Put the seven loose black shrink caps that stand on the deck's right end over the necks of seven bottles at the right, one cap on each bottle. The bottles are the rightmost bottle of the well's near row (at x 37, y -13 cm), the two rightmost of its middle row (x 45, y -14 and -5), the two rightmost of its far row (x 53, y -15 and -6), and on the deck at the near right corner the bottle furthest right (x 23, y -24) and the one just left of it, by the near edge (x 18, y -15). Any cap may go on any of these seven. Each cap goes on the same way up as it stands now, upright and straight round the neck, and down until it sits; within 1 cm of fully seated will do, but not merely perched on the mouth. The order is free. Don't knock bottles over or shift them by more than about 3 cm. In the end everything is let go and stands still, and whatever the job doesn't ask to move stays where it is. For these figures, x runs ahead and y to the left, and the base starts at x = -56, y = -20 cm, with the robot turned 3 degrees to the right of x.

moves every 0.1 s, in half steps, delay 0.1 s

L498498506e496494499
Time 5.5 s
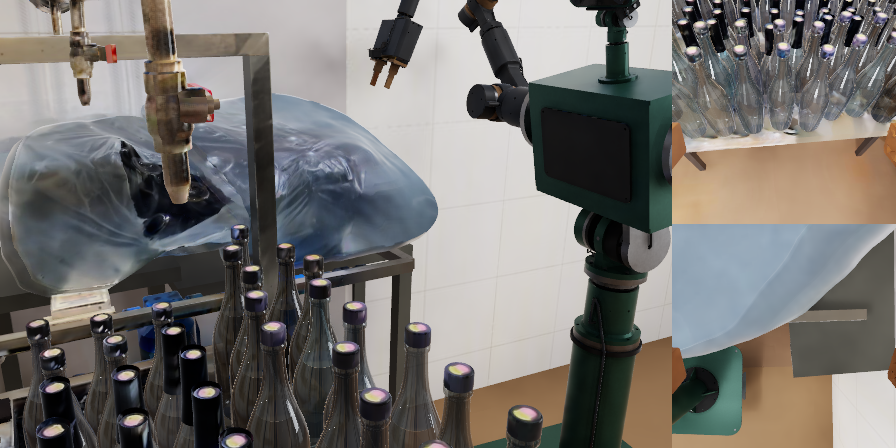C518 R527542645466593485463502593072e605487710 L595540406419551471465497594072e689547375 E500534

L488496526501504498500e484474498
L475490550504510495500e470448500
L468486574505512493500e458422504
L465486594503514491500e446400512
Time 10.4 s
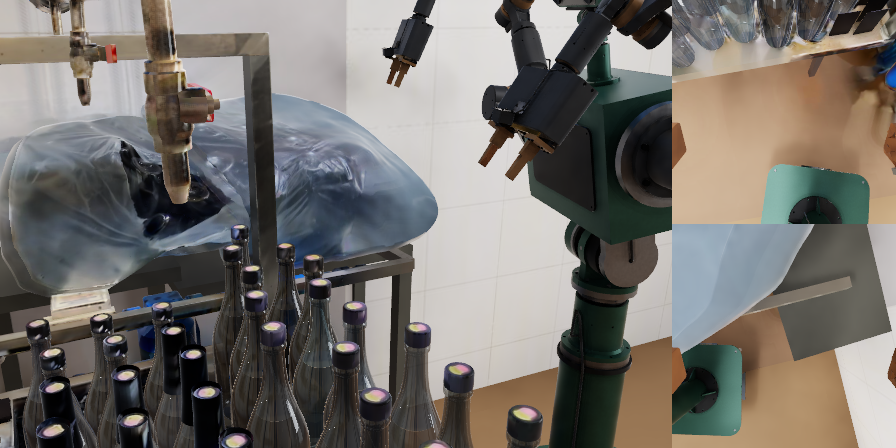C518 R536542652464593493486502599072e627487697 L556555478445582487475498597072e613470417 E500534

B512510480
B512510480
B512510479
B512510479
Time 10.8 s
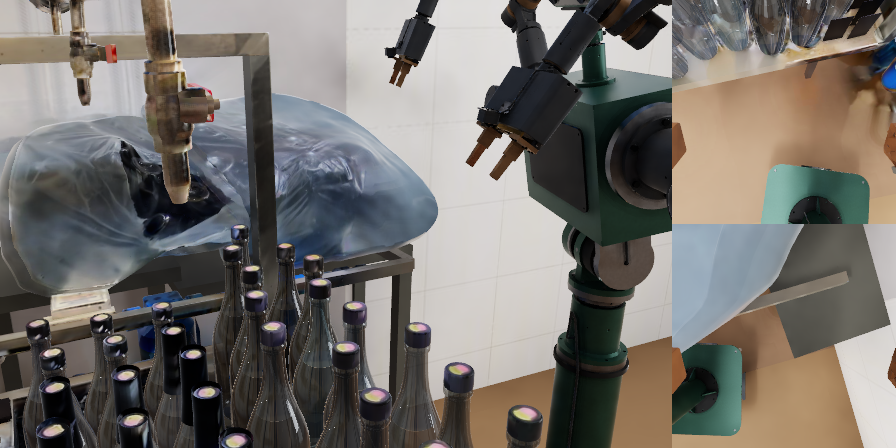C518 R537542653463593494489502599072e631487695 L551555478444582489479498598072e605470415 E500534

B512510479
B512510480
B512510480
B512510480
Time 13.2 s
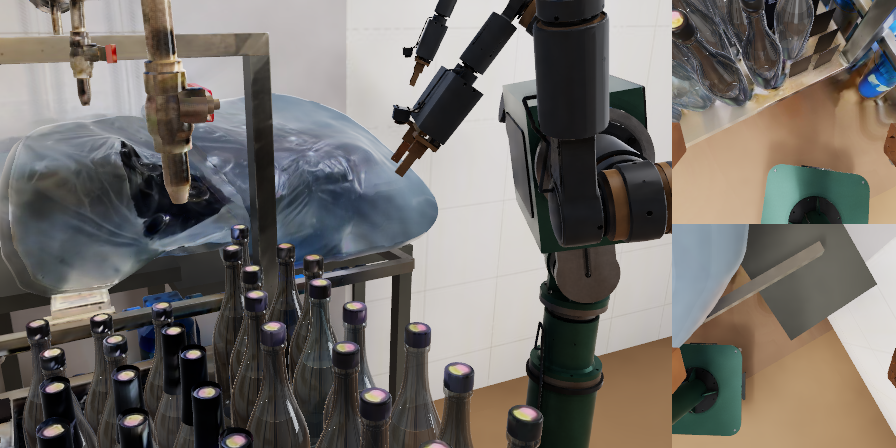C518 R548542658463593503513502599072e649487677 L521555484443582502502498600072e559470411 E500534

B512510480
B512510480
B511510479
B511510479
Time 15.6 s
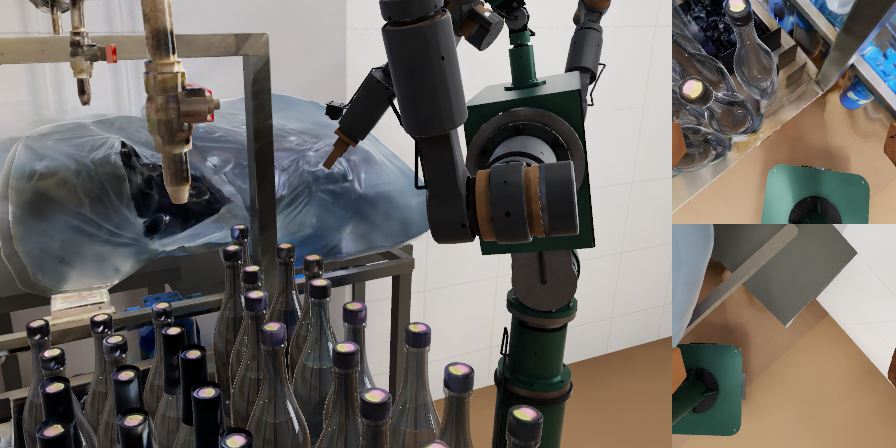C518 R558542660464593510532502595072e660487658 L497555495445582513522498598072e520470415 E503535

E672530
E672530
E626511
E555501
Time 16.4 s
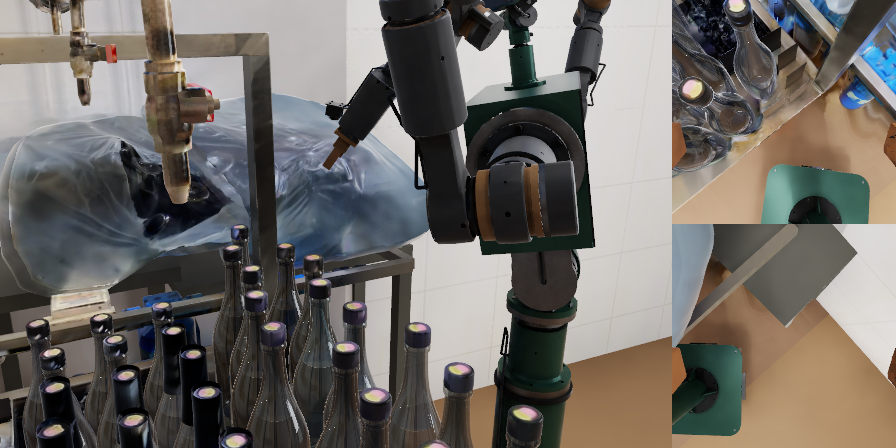C518 R558542660464593510532502595072e660487658 L497555495445582513522498598072e519470416 E534540

L486540507500508498479
L478568507497512495487
L472590505496514493500
L470604505496508491500
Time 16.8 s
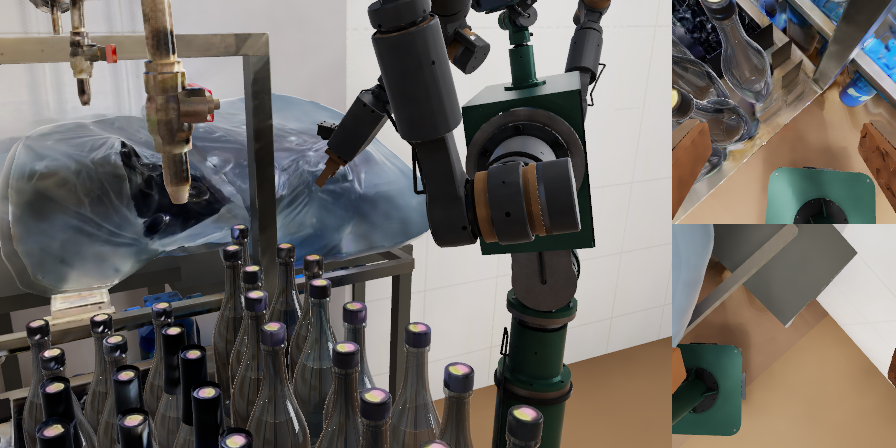C518 R558542660464593510532502595072e660487658 L493566497447583517529499596053e514472419 E534540

L469614507497502489500
L478616515494496490500
L482612524496490493500
L485610535497488497500
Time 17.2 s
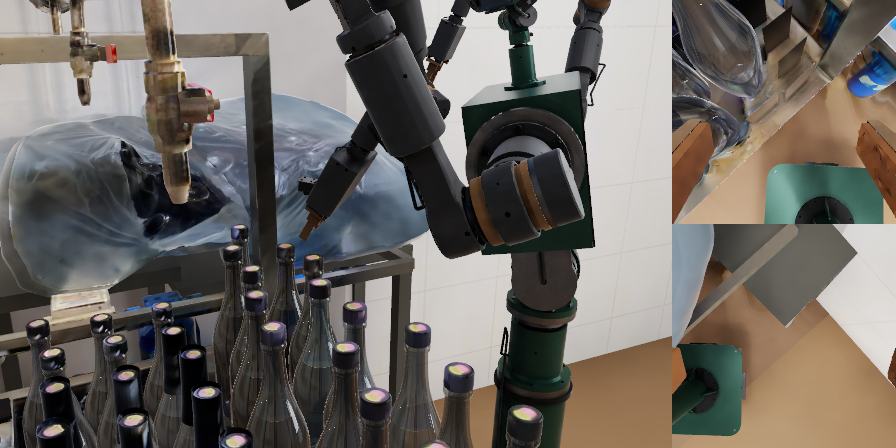C518 R558542660464593510532502595072e660487658 L487589500452586516528498596052e502478433 E534540

L489608543496486499500
L490596541498486501500
L491586537500488502500
L494562525500494502500
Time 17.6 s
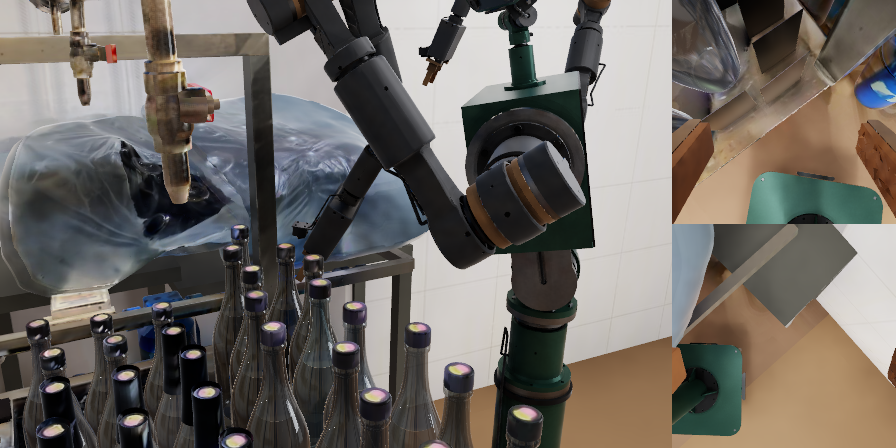C518 R558542660464593510532502595072e660487658 L484613510451586509516499599052e496489459 E534540

L497542514499496504500
L499520506
L500504502
hold
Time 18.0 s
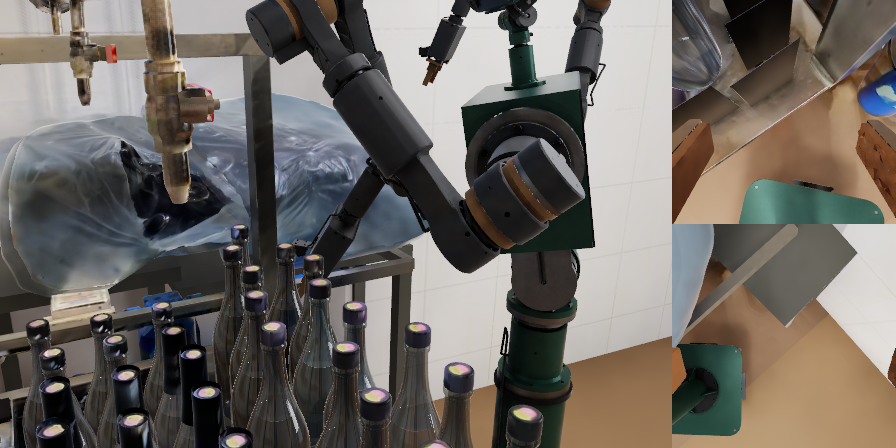C518 R558542660464593510532502595072e660487658 L483618512449586508515500599052e495495467 E534540

hold
L486510497499502498500
L473520493
L463536493
L456548493
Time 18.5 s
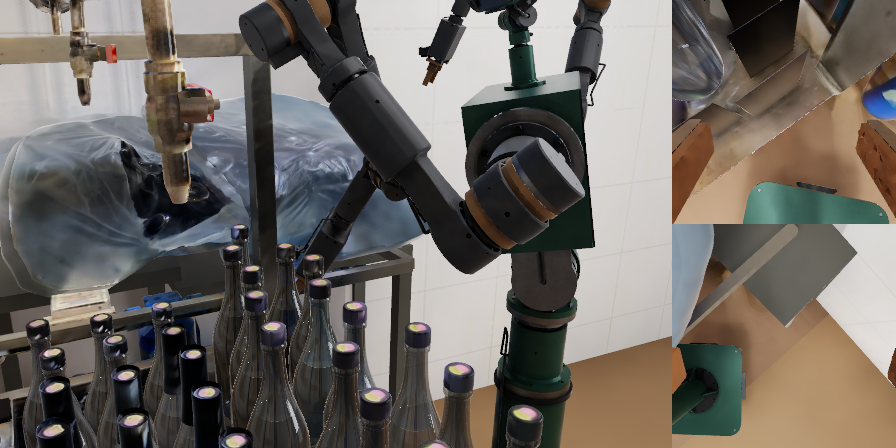C518 R558542660464593510532502595072e660487658 L479621511449586508516500599052e492498466 E534540

L462552497e450556494
L469554499e450560494
L482544500
L488530499
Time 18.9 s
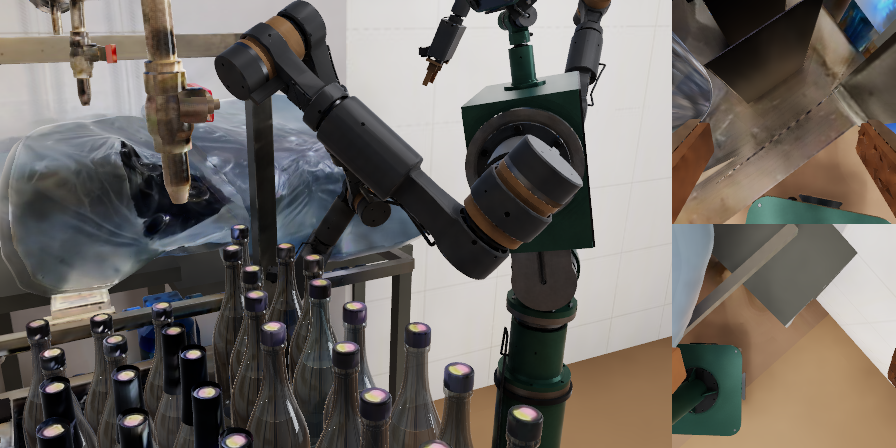C518 R558542660464593510532502595072e660487658 L471632511450586508516500599052e483508465 E534540

L492516500500500498495
L496508499500500498495e482518487
L498502500500498500489e486514490
L502502500500498500489
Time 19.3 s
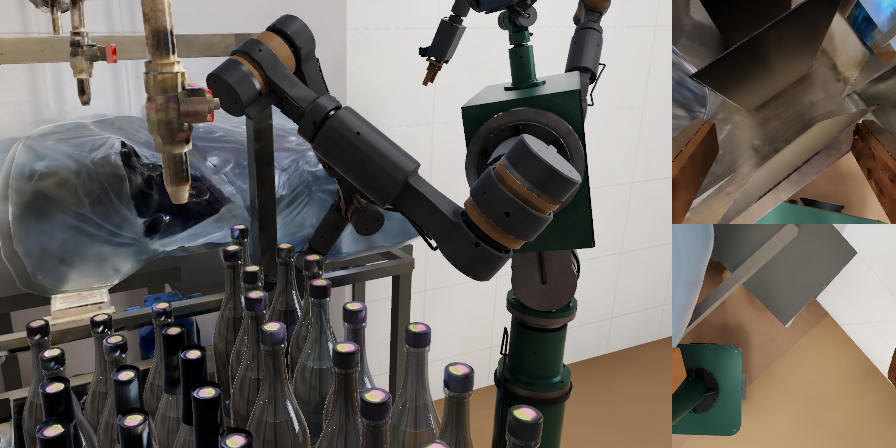C518 R558542660464593510532502595072e660487658 L469635511450586508515500599045e480512465 E534540

L502500500500500500489
L500500500500500500489
L500500500500500500489
L500500500500500500495
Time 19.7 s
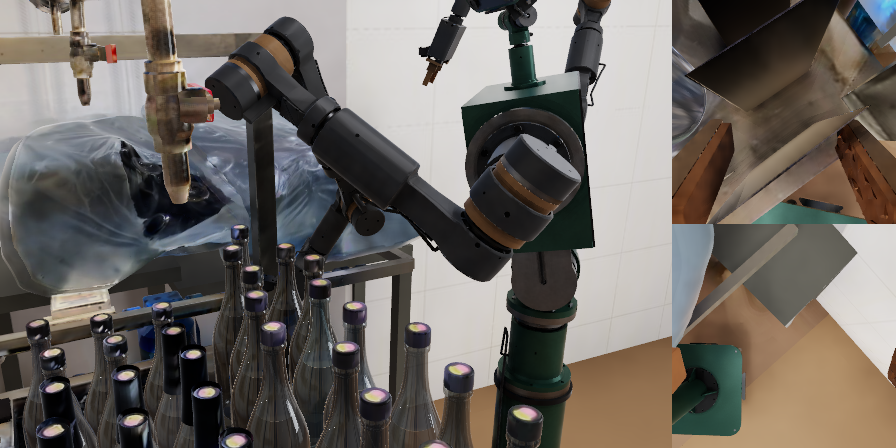C518 R558542660464593510532502595072e660487658 L469635511450586508515500599036e479512464 E534540

L506490501500504500495
L512480501500508500495
L520462503500520500505
L525444506500530500500
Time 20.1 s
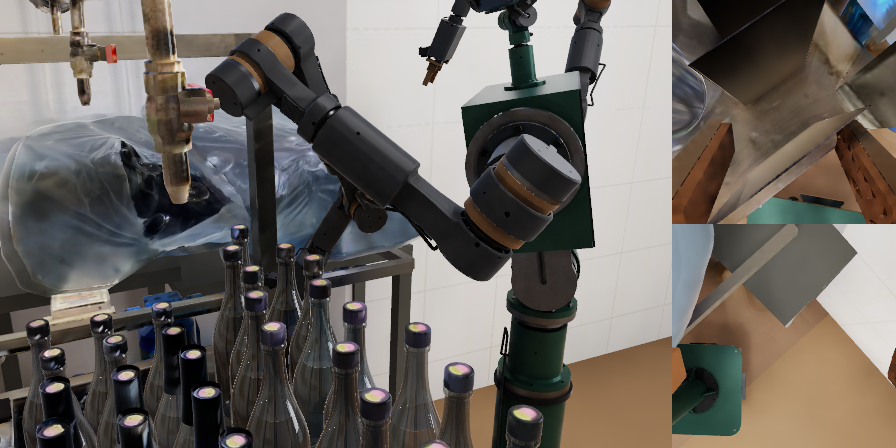C518 R558542660464593510532502595072e660487658 L471632511451586510520500598036e480510462 E534540

L526422502500536500500
L527404498502540500500e519430414
L519394490502530500500e530424402
L511392482502522500500
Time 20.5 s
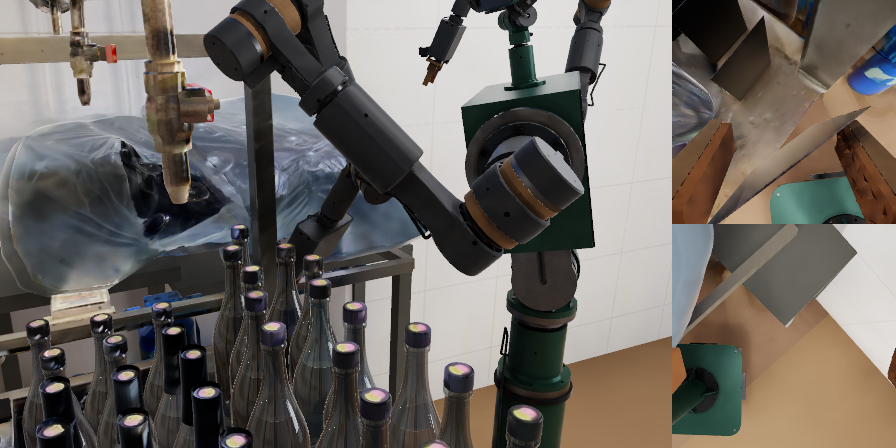C518 R558542660464593510532502595072e660487658 L478612511457587524549500587036e486494445 E534540

L502392476501514502500
L495396468501506502500
L489400462503500503500
L484404457501494502500
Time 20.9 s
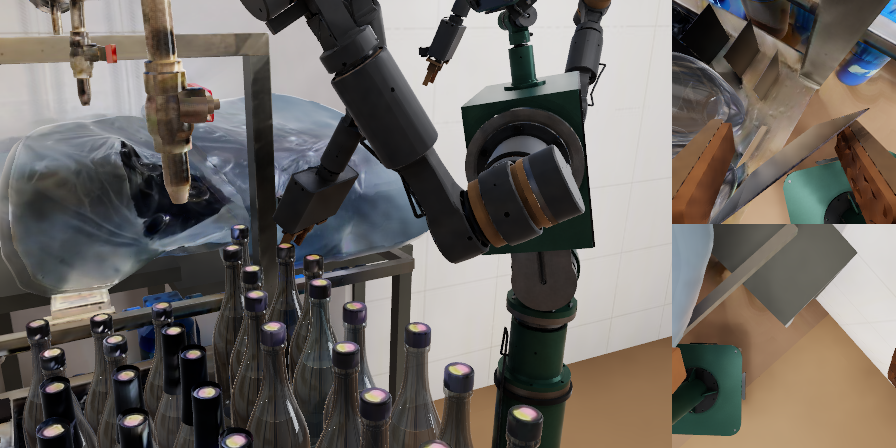C518 R558542660464593510532502595072e660487658 L478593505458587527555500584036e496481427 E534540

L479406452501492502500
L474408446504490501500e534498395
L469414435502484500500
L462420429502482500500
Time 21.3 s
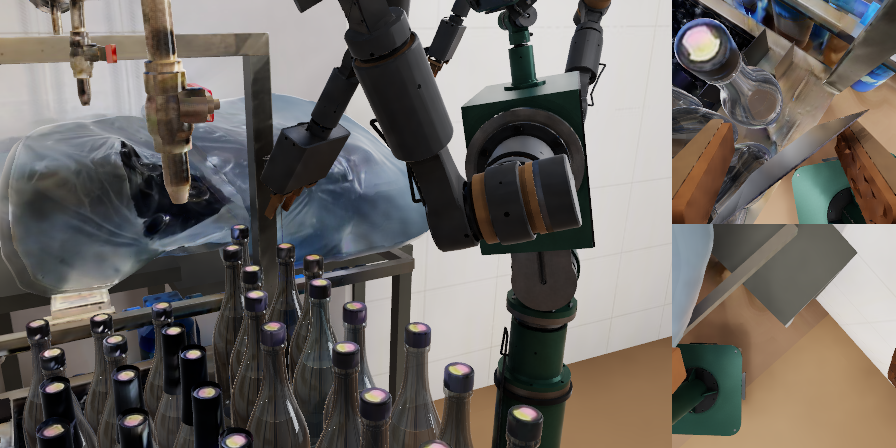C518 R558542660464593510532502595072e660487658 L474574492456587524549501587036e507477407 E534540

L456436426502482500500
L452450420502480500500
L445466414502478500500
L440478409502478500500
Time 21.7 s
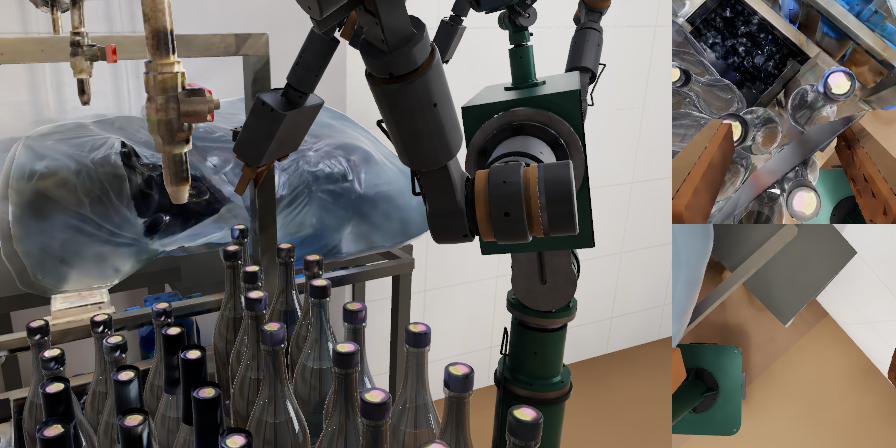C518 R558542660464593510532502595072e661487658 L462561472453587516533501594036e510483387 E534540

L435492406502480499500e487556427
L430504407502480499500
L427518410502482499500
L424526414502484500500
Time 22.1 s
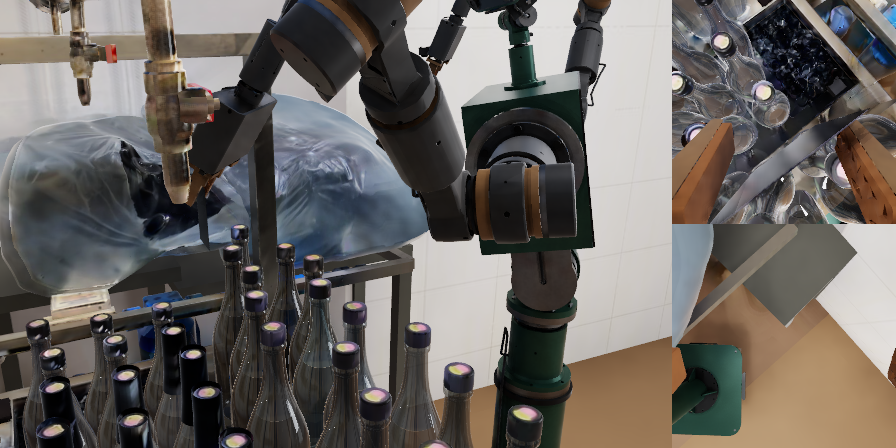C518 R558542660464593510532502595072e661487658 L449560454450586510520500598036e508493374 E534540

L423534417500486500500
L424540424500488498500
L421546429500492498500
L420550433500494498500
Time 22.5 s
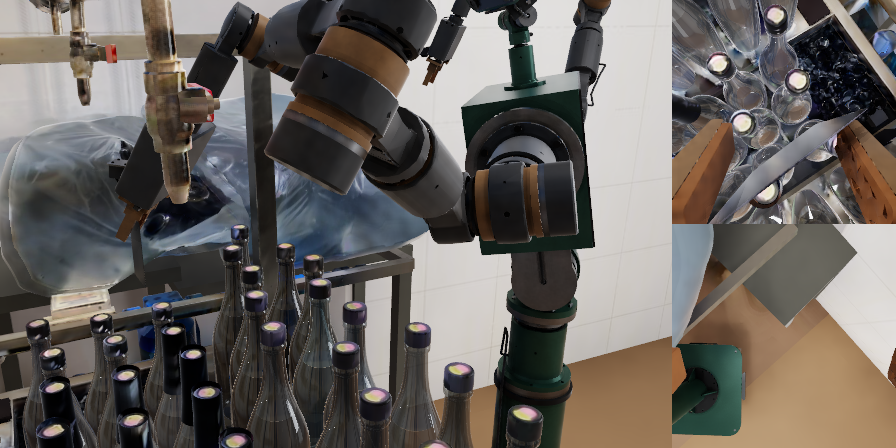C518 R558542660464593510532502595072e660487658 L431566436449586505511500599036e504507365 E534540

L429548446
L436544458
L454532470
L472522481
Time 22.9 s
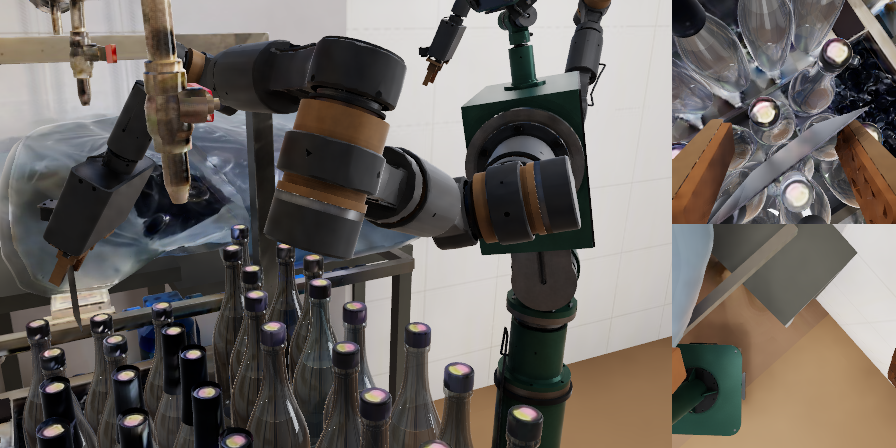C518 R558542660464593510532502595072e660487658 L416575425449586504509500600036e500516361 E534540

L486512490
L497504497
hold
hold
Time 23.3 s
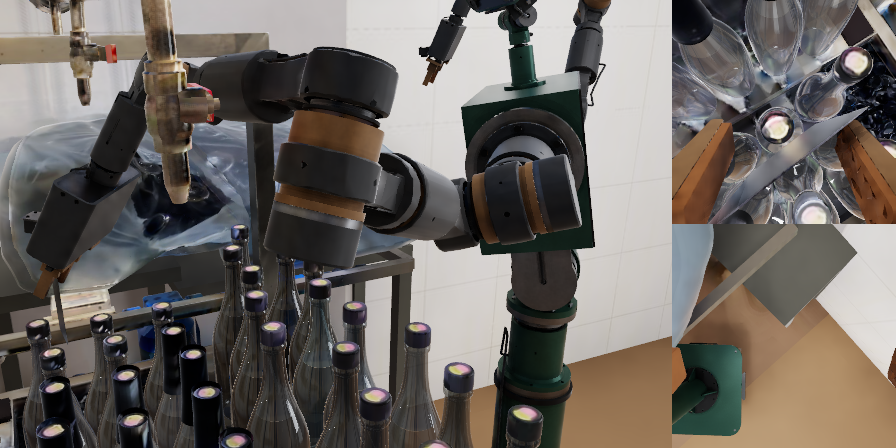C518 R558542660464593510532502595072e660487658 L413577423449586504508500600036e499517361 E534540

L496504499502498500500
L493508496
L495512497
L495514497501500502500
L497514497
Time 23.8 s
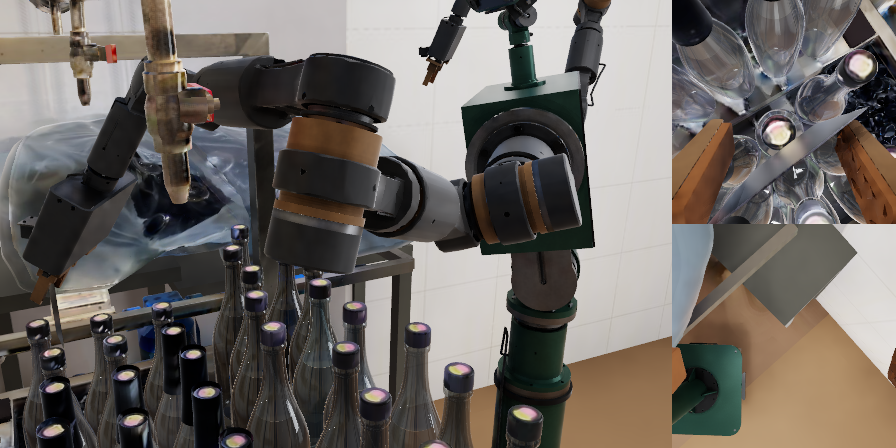C518 R558542660464593510532502595072e660487658 L411579423449586505508499600036e499519361 E534540

L499514498
L498512500
L500508500
L502508500
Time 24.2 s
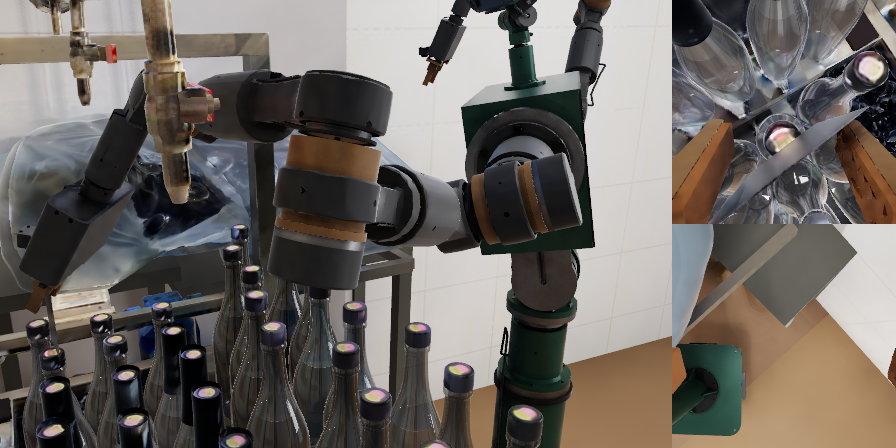C518 R558542660464593510532502595072e660487658 L411582422448585505508499600036e498521360 E534540

L500508500
L500506500
L500506500
L500510500
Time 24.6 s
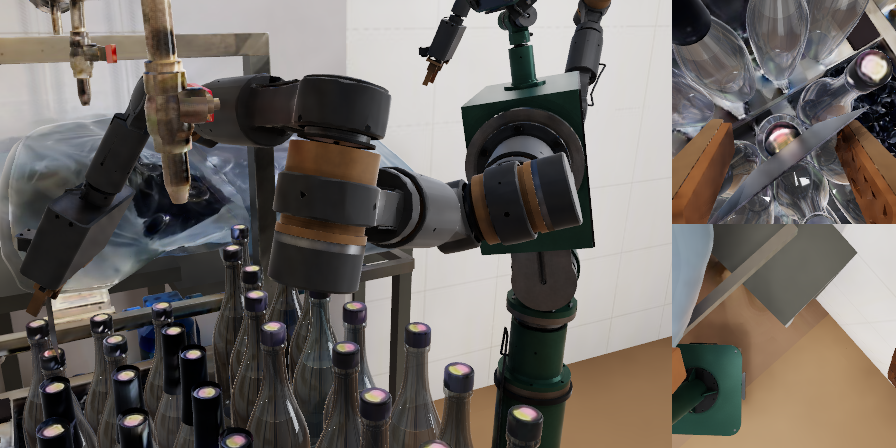C518 R558542660464593510532502595072e660487658 L410582422448585505508499600036e498522360 E534540

L500514500
L502518499
L502520499
L500500500
